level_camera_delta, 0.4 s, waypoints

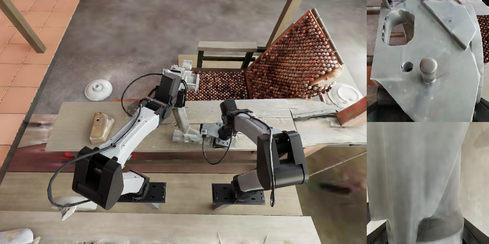R 155 813 343, -25 97 4, 15 0 99, 53. L -34 641 486, 12 63 77, 99 1 -15, 70. Camera 845, 1 88 48, 100 -1 0

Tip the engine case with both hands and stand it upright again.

R499494498505501491459 L484504491505500491459
